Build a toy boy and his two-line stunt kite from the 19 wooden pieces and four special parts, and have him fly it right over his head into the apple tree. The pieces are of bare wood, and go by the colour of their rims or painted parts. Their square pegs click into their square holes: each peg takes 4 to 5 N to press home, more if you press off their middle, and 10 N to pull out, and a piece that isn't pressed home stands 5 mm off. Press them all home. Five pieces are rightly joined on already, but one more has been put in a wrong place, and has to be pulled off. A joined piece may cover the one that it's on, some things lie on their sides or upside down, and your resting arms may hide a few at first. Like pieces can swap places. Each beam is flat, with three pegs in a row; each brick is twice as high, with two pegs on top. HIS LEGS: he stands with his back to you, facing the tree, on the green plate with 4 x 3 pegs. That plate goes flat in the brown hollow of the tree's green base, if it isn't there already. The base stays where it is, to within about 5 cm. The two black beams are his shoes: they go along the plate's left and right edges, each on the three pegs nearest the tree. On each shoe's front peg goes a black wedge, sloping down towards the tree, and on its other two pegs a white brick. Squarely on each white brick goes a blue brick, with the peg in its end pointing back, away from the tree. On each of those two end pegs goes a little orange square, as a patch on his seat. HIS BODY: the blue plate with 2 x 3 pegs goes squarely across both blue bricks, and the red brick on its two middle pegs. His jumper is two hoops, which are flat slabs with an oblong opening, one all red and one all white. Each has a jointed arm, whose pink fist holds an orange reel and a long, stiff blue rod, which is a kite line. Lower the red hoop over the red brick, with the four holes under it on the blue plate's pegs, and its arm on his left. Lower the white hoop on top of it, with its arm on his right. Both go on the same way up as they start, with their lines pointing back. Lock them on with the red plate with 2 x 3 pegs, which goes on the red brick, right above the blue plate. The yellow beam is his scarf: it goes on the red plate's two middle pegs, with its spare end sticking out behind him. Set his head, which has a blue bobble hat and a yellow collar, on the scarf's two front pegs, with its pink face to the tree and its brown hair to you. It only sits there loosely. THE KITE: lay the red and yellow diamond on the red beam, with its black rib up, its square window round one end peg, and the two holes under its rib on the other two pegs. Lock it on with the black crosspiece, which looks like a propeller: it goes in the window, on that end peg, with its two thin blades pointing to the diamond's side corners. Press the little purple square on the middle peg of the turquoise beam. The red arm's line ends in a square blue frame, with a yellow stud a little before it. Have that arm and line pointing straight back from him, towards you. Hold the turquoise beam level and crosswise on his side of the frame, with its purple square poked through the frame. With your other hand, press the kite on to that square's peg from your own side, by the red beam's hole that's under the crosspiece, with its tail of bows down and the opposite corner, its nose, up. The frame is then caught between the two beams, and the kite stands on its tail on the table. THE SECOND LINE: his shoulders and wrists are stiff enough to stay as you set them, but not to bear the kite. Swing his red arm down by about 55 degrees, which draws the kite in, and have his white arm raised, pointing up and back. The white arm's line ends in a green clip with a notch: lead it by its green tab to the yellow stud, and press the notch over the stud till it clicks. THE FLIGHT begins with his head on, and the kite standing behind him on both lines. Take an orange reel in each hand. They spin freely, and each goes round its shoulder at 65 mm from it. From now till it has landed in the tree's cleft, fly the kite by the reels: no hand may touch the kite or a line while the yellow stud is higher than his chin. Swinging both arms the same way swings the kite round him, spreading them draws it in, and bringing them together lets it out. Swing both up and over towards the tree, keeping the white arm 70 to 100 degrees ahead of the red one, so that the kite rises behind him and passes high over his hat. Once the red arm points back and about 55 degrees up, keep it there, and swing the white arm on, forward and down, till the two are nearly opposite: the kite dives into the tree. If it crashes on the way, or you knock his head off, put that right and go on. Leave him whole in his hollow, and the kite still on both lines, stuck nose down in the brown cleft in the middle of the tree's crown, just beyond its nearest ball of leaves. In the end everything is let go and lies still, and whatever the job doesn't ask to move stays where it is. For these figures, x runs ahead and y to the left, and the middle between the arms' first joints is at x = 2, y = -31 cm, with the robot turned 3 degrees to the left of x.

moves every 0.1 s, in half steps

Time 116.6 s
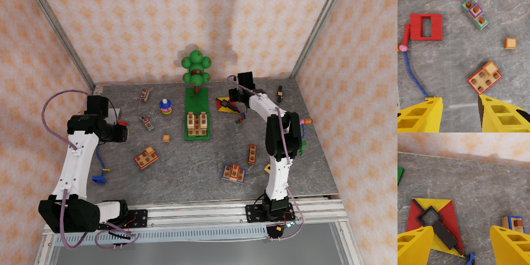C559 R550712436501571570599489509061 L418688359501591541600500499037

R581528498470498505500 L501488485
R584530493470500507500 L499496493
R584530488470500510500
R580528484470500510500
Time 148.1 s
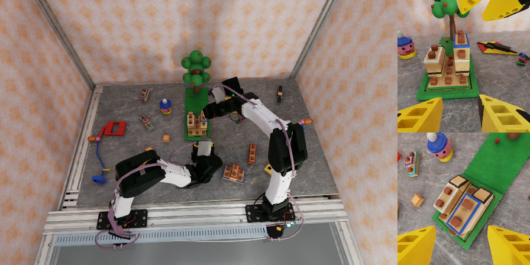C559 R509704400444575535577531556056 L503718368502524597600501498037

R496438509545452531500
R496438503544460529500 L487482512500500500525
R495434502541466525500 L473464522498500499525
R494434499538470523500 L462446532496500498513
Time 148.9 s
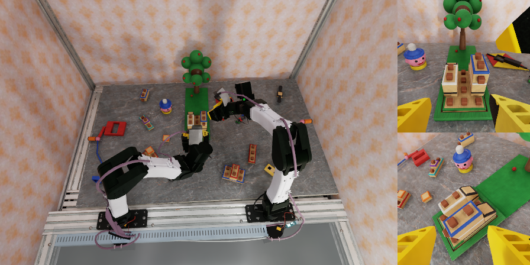C559 R511704401423556530552528581056 L494708375500525597600497501061

R510468494536472522500 L445452544486510511500
R510482494538470523500 L453456550486512511500
R512494495534472521500 L461460552487512509500
R512506495535472520500 L469462563487512507500
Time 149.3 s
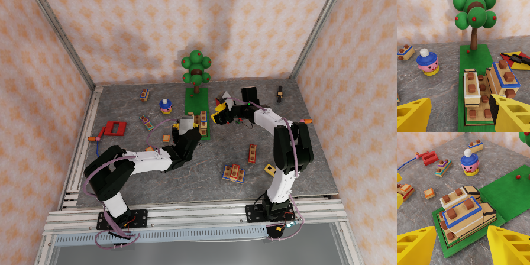C559 R514706399415545528540521589056 L483705384498533594600504501061

R512522495537472521500 L476460571487514504500
R514540489532472521500 L478462576487514504500
R518544482532472521500 L473472576486514506500
R520534479537472521500 L471486572483516507500
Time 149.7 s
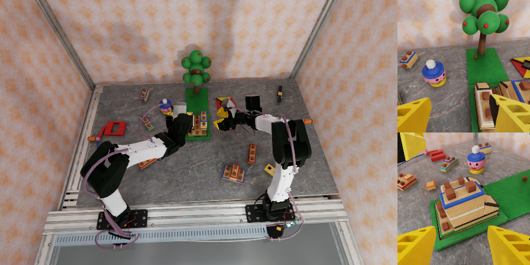C559 R518716397410536523530514594056 L476701396498538593600505500061

R521528477538474521500 L469502572480516508500
R512508484531478518500 L463504569480516508500
R504492493522484513500 L460498567482516504500
R498478499518488509500 L458488562485516504500
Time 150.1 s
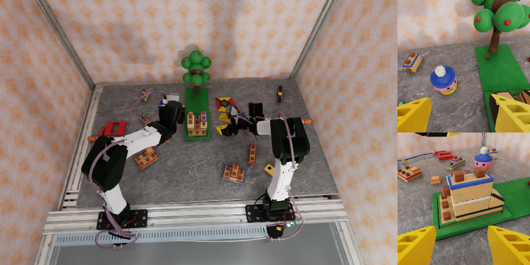C559 R520720395406529520523505597056 L467703407498546589600508498061

R498480499512492508500 L454482560488516501500
R501486498508494506500 L453480559488516501500
R501488498504494504500 L452482556488516501500
R500490496502494505500 L446482554487516498500
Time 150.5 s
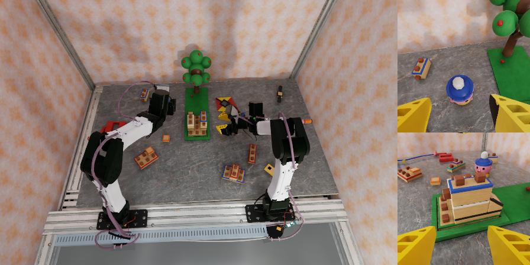C559 R520719395406527520522502598056 L456701417499551586600509496061

R500490496502494505500 L445482548488516496500
R502490496502494505500 L444482546490516497500
R502490496500494504500 L448492550490516497500
R502492496500496504500 L453500555490518497500
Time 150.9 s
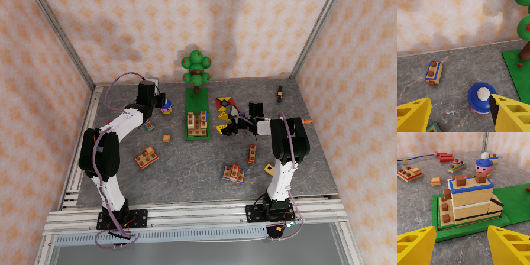C559 R520719395406527520521501598056 L444701424500555584600508495061

R501492498500496504500 L463506553491518496500
R501492498500496504500 L464516554493516496500
R501492498500496504500 L467522557494516495500
R501492498500496504500 L468522560496514496500
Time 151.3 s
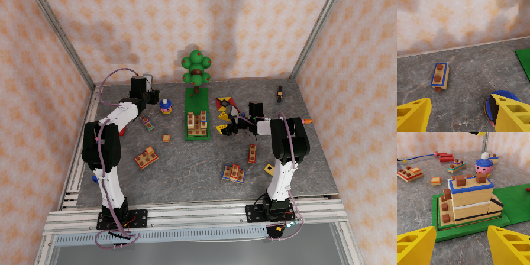C559 R520719395406527520521501598056 L436707433502559580600506492061

R501492498500496504500 L462526559496514494500
R501492498 L458526557496512494500
R502494501 L459524556496512494500
R502494501 L460526549496512494500
